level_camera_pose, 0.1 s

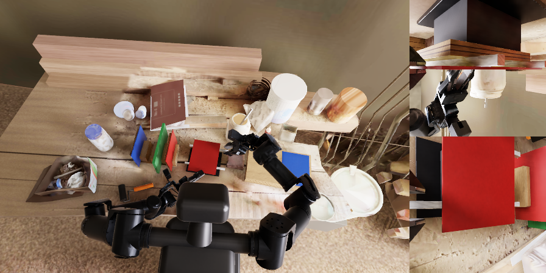R 137 1200 580, -64 76 12, 18 0 98, 32. L -6 1200 441, 80 1 60, 0 -100 1, 3. Camera 1292, 1 87 49, 100 -1 0
R534800395436576512518500598032 L499800360580501560500400501003

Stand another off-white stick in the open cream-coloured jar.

R533801395436576511518500598000 L499800360580501559500400501000
